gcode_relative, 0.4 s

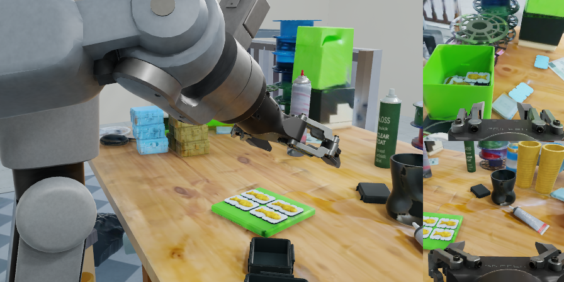R 302 -450 231, 74 32 -59, 40 -92 -1, 103. L 536 526 188, 75 15 -64, 23 -97 3, 51. Camera -40 -910 413, 39 88 -27, 91 -41 -1

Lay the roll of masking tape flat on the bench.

T2 G91 G1 X-75.9 Y74.3 Z-26.5 A0.4 B5.0 C10.0 S49.8
